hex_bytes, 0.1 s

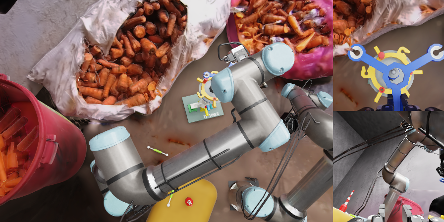R 512 1057 169, -81 -50 -30, -11 -38 92, 27. L 234 809 300, -10 98 15, 89 2 46, 12. Camera 1265, 0 97 24, 100 0 0

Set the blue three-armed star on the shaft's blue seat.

7FC800804800800800B08800800800807808800FFF
